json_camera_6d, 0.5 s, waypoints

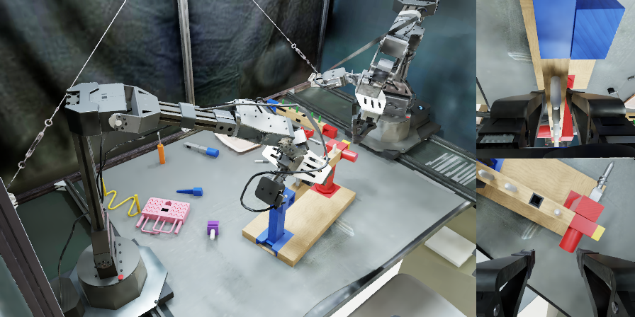R 276 -55 946, -20 78 60, 23 -56 80, 40. L 159 47 924, 32 45 83, -76 -41 51, 20. Camera 755, 0 -80 -60
{"right": {"position": [0.276, -0.055, 0.946], "rotation": [-0.953, -0.297, 0.064, 0.227, -0.555, 0.800], "gripper": 0.040}, "left": {"position": [0.159, 0.047, 0.924], "rotation": [-0.571, 0.792, -0.216, -0.758, -0.407, 0.510], "gripper": 0.020}}

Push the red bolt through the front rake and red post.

{"right": {"position": [0.252, -0.056, 0.946], "rotation": [-0.909, -0.065, -0.413, -0.336, -0.472, 0.815], "gripper": 0.040}, "left": {"position": [0.159, 0.047, 0.924], "rotation": [-0.571, 0.792, -0.215, -0.757, -0.407, 0.510], "gripper": 0.000}}
